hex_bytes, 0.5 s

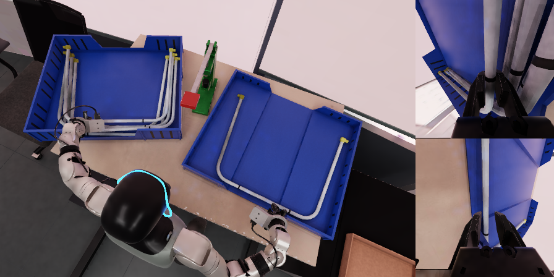R 282 909 115, 13 74 66, 34 -66 67, 24. L -469 920 479, 0 75 66, 1 66 -75, 12. Camera 964, 4 92 40, 100 -4 0

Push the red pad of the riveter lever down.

8067FA9617EB7F47E6B248127F478E82C815814B76
